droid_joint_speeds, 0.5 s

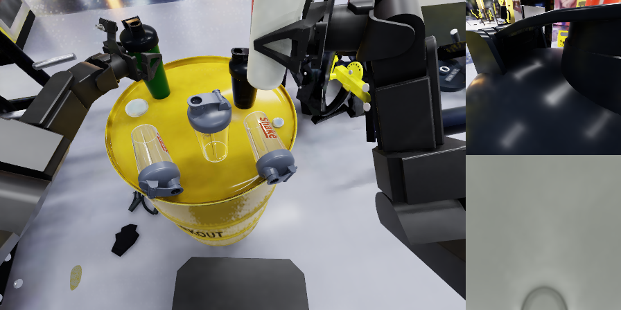R joints -35 14 15 -101 -63 35 65, 561 -19 315, 31 93 -21, 95 -31 0, 72. L joints 40 -32 -25 55 38 -28 -8, 767 291 144, 87 -46 -18, -46 -89 -1, 93. Torso joints 20. Base. Camera 218 29 501, 51 2 -86, 2 -100 -1

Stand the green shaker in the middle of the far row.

[0.00, 0.00, 0.00, 0.00, 0.00, 0.00, 0.00, 0.33, 0.00, 0.01, 0.00, -0.01, 0.01, 0.00, 0.00, 0.23, 0.000, 0.000, 0.000, 0.000]
